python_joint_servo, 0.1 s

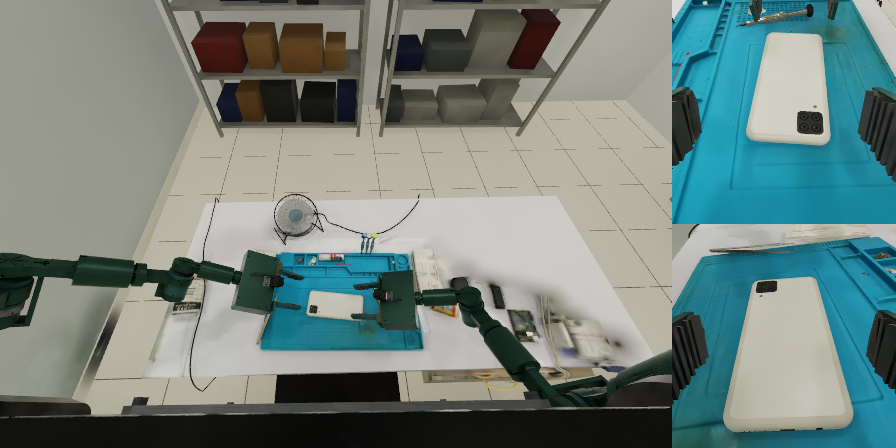R joints -100 92 96 -70 77 67 -111, 318 -62 61, 9 92 -38, 99 -13 -7, 80. L joints 46 55 12 -76 4 -18 -46, 338 110 89, -4 -84 -53, -100 5 0, 79. Torso joints 16. Base. Camera 61 -1 847, 56 0 -83, -1 -100 -1
right.servo_j([-1.746, 1.600, 1.684, -1.219, 1.347, 1.174, -1.936])
right.gripper.move(0.080)
left.servo_j([0.803, 0.960, 0.210, -1.323, 0.066, -0.315, -0.810])
left.gripper.move(0.079)
torso.move(0.016)
base.move(0.000, 0.000, 0.000)

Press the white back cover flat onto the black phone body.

right.servo_j([-1.762, 1.597, 1.678, -1.281, 1.333, 1.182, -1.885])
left.gripper.move(0.080)
base.move(0.000, 0.000, -0.001)
